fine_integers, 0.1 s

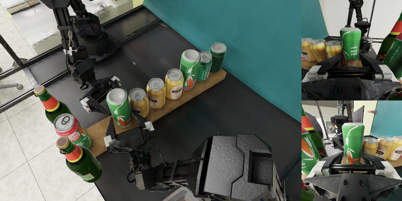R -128 14 112, 30 95 0, 95 -30 1, 64. L -126 57 122, 15 -99 1, -99 -15 0, 63. Camera -245 -313 699, 32 45 -83, 79 -62 -3
-12795,1384,11167,-14339,-10569,-14378,6360,-12592,5744,12200,13114,-11305,13209,6302

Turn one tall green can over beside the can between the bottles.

-12767,1896,11683,-14310,-10452,-14376,4966,-12445,5521,11726,13144,-11432,13246,5039
